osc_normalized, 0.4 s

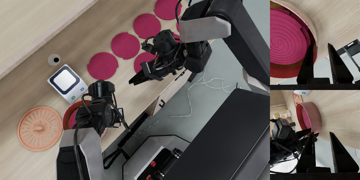R 356 -147 103, 45 71 -54, -29 -45 -84, 26. L 346 4 49, 11 -9 -99, -66 -75 -1, 24. Camera 171 62 856, 21 -24 -95, -75 -66 0

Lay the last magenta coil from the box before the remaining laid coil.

[0.000, 0.000, 0.000, 0.000, 0.000, 0.000, 0.52, -0.001, -0.003, -0.063, 0.000, 0.000, 0.000, 0.53]
